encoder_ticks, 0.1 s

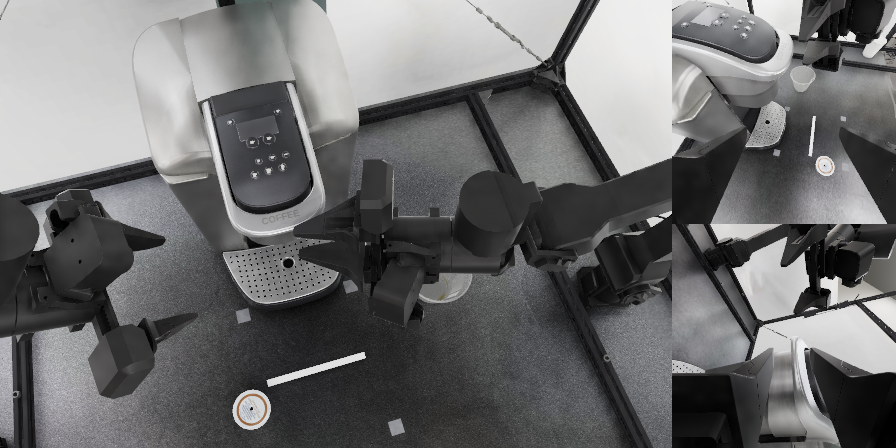R joints 10 78 53 19 16 -74, 78 -23 297, 34 94 -11, 27 2 96, 34. L joints 0 71 80 -49 0 0, 73 119 307, 16 -74 -65, -98 -21 0, 86. Camera -145 11 813, 41 -12 -90, -28 -96 0
2162,2935,2646,2262,2225,1211,34,2049,2860,2960,1489,2051,2047,86

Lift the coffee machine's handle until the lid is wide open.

2152,2941,2634,2295,2209,1172,34,2049,2860,2960,1489,2051,2047,86
